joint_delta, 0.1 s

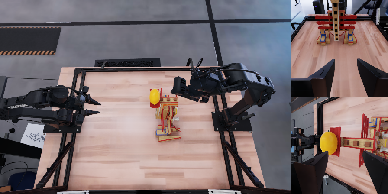R joints 8 90 122 -85 18 95, 8 -120 387, 24 59 -77, 3 -80 -60, 55. L joints 3 29 42 -42 4 0, -3 241 253, -2 -88 -48, -100 1 1, 37. Camera -301 15 1024, 42 0 -91, -1 -100 0

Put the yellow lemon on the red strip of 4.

done
